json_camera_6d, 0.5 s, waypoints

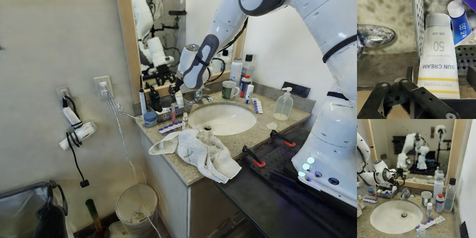R -2 -147 1073, -19 52 83, -89 27 -38, 75. Camera 512, -1 -85 -52
{"arm": {"position": [-0.002, -0.147, 1.073], "rotation": [0.420, 0.809, -0.412, -0.887, 0.269, -0.376], "gripper": 0.075}}

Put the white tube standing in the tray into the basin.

{"arm": {"position": [-0.002, -0.149, 1.077], "rotation": [0.401, 0.824, -0.400, -0.891, 0.250, -0.379], "gripper": 0.074}}
